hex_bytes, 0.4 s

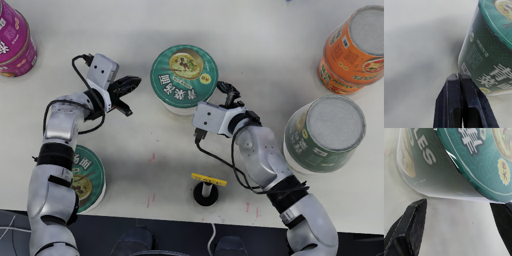R 45 924 317, -42 58 69, 31 -63 71, 62. L -118 928 359, 67 47 57, 73 -30 -61, 0. Camera 993, 0 96 27, 100 0 0

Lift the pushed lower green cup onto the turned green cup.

7FD7FD7F67FB7F98083C27F67F17FC8077FF802FFF
